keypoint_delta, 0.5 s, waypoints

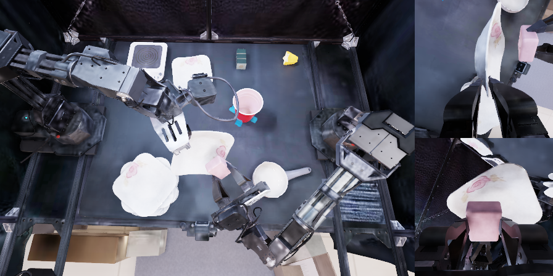R 29 583 130, -47 10 88, -76 47 -46, 35. L -58 526 201, 31 95 -2, 40 -14 -91, 7. Camera 805, -1 94 35, 100 1 0

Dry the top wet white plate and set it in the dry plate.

R473492510473516484526483516 L500500494533485540537482526
